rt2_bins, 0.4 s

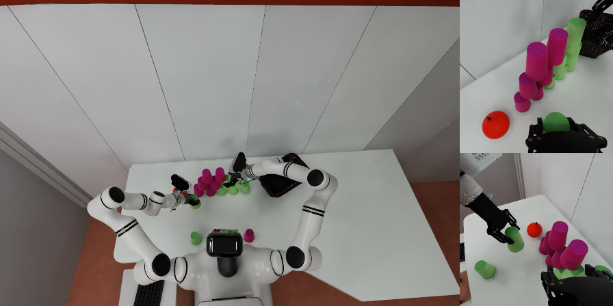R 433 -18 284, 25 56 -79, 91 -42 -1, 61. L 372 164 211, 38 -33 -86, -65 -76 0, 46. Camera -153 -14 1431, 54 -2 -84, -6 -100 -2

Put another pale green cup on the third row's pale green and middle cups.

0 103 113 125 129 126 134 1 136 117 162 129 129 127 114
